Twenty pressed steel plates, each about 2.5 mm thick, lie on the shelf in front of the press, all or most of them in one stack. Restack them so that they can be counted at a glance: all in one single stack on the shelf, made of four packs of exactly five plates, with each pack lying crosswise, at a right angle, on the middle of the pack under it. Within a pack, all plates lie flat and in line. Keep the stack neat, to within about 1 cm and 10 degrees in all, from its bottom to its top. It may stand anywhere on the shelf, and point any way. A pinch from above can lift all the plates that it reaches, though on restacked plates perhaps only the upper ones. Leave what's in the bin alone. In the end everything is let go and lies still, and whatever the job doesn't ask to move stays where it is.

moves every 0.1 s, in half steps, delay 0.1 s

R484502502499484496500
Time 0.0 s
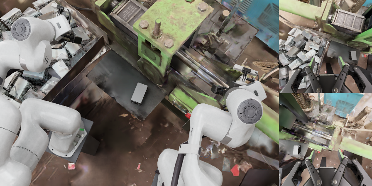C574 R590746327518587545594498467088e524702191 L424747392519588543593497464087e385702247

R469504503497468492500
R442508504496454489500
R420510504496448489500
R404510501496444489500
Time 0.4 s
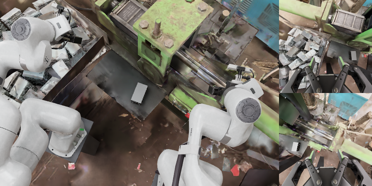C574 R586747328515588546598494480088e527702190 L424747392519588543593497464087e385702247

R398508495497444486500
R397506493497444486500
R398506490497444486500
R400508490499444485500
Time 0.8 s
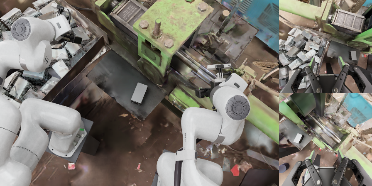C574 R572749330507589546599488508088e535705186 L424747392519588543593497464087e385702247

R401508492499444485500
R401510492497444486500
R401510492497444486500
R402510494497444486500
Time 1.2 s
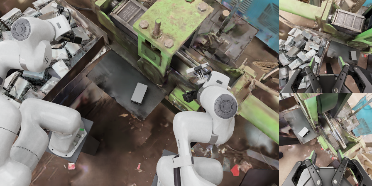C574 R558751331500589545592482536088e544707183 L424747392519588543593497464087e385702247

R401512496497444486500
R401516498497444486500
R402520500495444487500
R404526505493444488500
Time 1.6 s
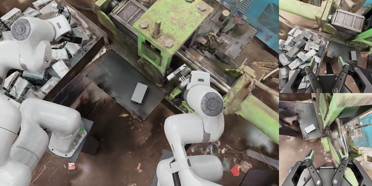C574 R544753331494590542577477560088e554706184 L424747392519588543593497464087e385702247

R406528511493444488500
R407532519493444488500
R407534526495444487500
R410538529493444488500
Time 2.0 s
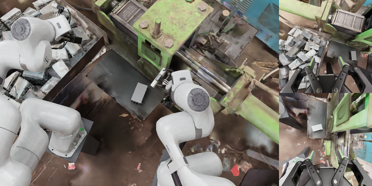C574 R531758331489592537555475579088e562702190 L424747392519588543593497464087e385702247

R413540530493444488500
R416542533493446488500
R419544536493446488500
R425550538494446489500
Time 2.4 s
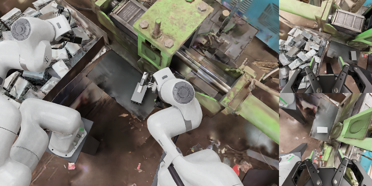C574 R517767334486594530526474593088e566692203 L424747392519588543593497464087e385702247

R430554541494444489500
R435560543493444488500
R439562544493444488500
R444566546493446488500
